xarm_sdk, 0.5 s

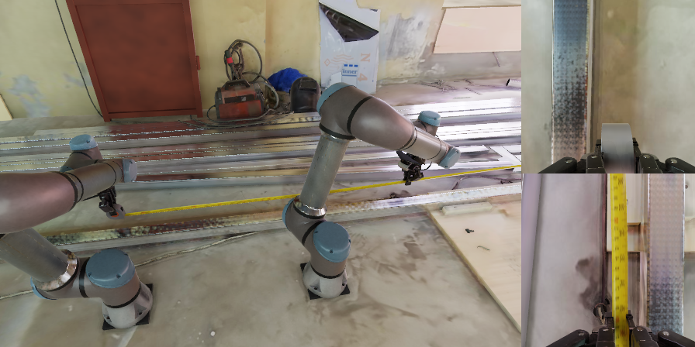R 332 -786 119, 1 -1 -100, -100 0 -1, 14. L 341 411 122, 0 -6 -100, 100 1 0, 28. Camera -620 -10 1003, 77 -12 -62, -15 -99 0
right.set_servo_cartesian([332.2, -785.7, 119.4, -179.5, -0.5, -89.8])
right.set_gripper_position(132)
left.set_servo_cartesian([341.4, 410.7, 121.9, -179.8, 3.2, 90.9])
left.set_gripper_position(273)

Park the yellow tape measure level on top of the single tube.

right.set_servo_cartesian([326.9, -775.1, 123.1, -179.5, -0.8, -89.8])
right.set_gripper_position(3)
left.set_servo_cartesian([337.3, 421.3, 121.8, -179.8, 3.0, 90.9])
left.set_gripper_position(3)
